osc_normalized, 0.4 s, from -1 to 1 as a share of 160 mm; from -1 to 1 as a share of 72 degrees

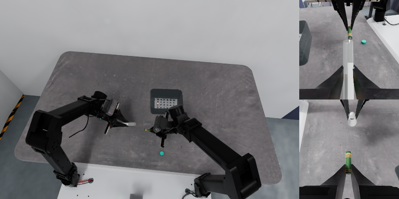R 234 -56 120, 11 72 -68, 99 -13 2, 9. L 260 75 115, -17 -90 -41, -98 19 -1, 16. Camera -113 -47 942, 54 2 -84, 7 -100 3

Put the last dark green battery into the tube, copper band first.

[0.039, 0.177, 0.144, -0.021, 0.002, -0.023, 1.00, 0.000, 0.000, 0.000, 0.000, 0.000, 0.000, 1.00]
